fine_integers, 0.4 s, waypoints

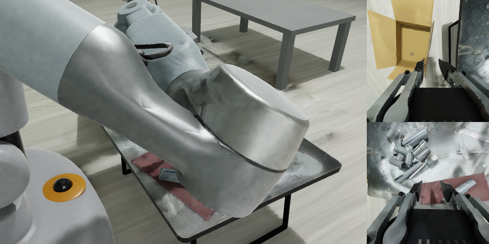R 384 -44 351, 34 19 -92, 3 -98 -19, 46. L 523 416 326, 7 2 -100, -17 -98 -3, 35. Camera 28 -651 823, 44 72 -54, 85 -52 0
38370,-4449,35131,-29020,121,-5185,4568,52323,41627,32650,-31045,2690,-1069,3462

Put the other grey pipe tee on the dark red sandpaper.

40377,926,34963,-29080,-6467,-5437,4724,52339,41625,32659,-31060,2681,-1073,3530
